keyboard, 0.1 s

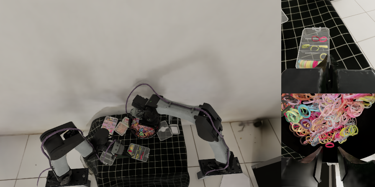R 62 929 377, -8 100 2, 23 0 97, 32. L -74 967 214, 93 24 -28, -29 -1 -96, 1. Camera 993, -1 84 54, 100 2 0

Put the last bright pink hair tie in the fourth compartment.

R> f2 s1 x1 L> x1
